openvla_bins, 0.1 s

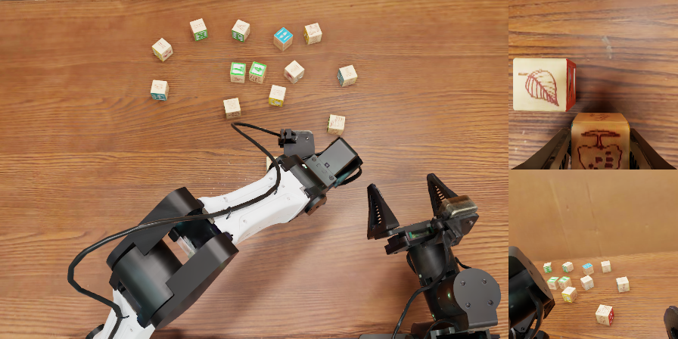R 224 26 730, -26 -91 32, 94 -17 28, 97. L 73 23 926, -3 -7 100, 100 -2 3, 30. Camera 909, 0 -33 -94

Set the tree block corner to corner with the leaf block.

128 128 128 128 128 128 255 128 129 129 128 128 128 47
